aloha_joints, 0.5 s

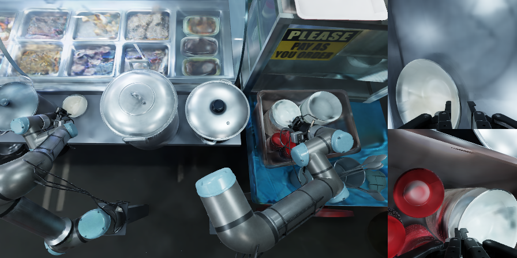R joints 24 -94 112 -114 -61 13, 431 -614 261, 48 11 -87, 85 20 49, 3. L joints 114 -62 112 -164 -109 -53, 566 605 57, 47 -15 -87, -83 25 -49, 26. Camera 112 -132 1242, 30 -1 -95, -1 -100 0
[1.993, -1.074, 1.959, -2.860, -1.903, -0.919, 0.30, 0.427, -1.640, 1.962, -1.995, -1.072, 0.223, 0.03]

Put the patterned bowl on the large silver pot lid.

[1.997, -1.105, 1.961, -2.831, -1.904, -0.915, 0.30, 0.428, -1.666, 1.918, -1.930, -1.072, 0.224, 0.00]
